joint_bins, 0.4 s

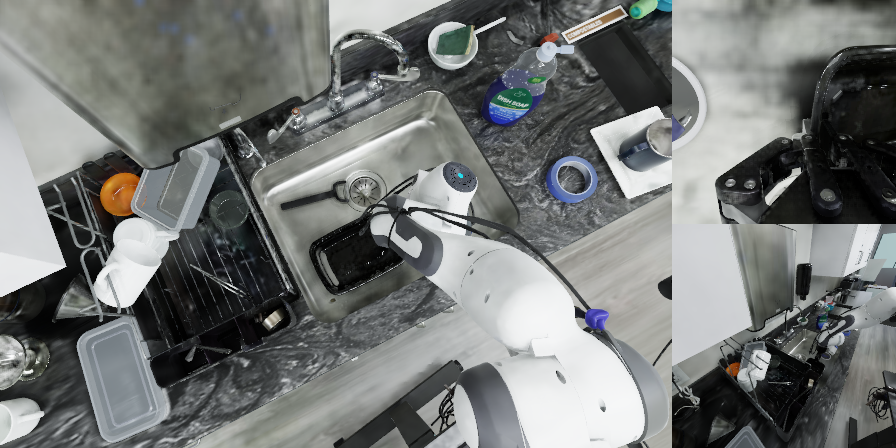R joints -26 64 1 -88 24 145 -39, 597 -227 -110, 4 26 -96, 13 96 26, 13. Camera 491 14 975, 19 -12 -97, -56 -83 0

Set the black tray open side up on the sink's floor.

128 128 128 127 128 128 128 11
